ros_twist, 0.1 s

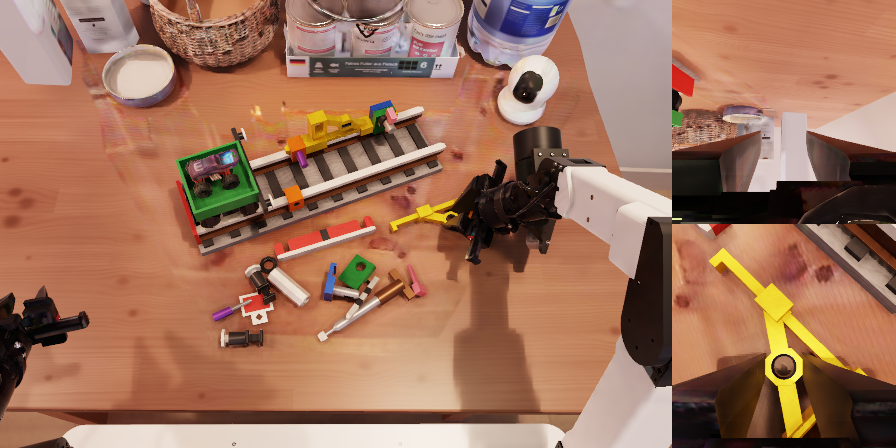R 399 -200 18, 21 49 -85, 93 -37 2, 26. L 205 350 151, 79 20 -58, -25 97 0, 35. Camera 3 -4 784, 45 -2 -90, 2 -100 3

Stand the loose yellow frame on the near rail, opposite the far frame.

right_twist: {linear: {x: 0.000, y: 0.000, z: 0.010}, angular: {x: 0.06, y: 0.04, z: 0.02}}
right_gripper: {position: 0.013}
left_twist: {linear: {x: 0.000, y: 0.000, z: 0.000}, angular: {x: 0.00, y: 0.00, z: 0.00}}
left_gripper: {position: 0.034}
